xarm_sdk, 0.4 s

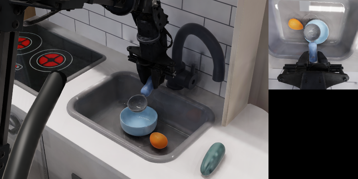R 379 65 98, 15 0 -99, -6 100 -1, 21. Camera -147 -350 548, 62 54 -58, 66 -75 0
arm.set_servo_cartesian([378.6, 64.6, 98.4, -179.2, 8.3, -176.4])
arm.set_gripper_position(314)

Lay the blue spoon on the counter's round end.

arm.set_servo_cartesian([350.4, 7.4, 112.4, -179.7, 4.8, -174.6])
arm.set_gripper_position(84)
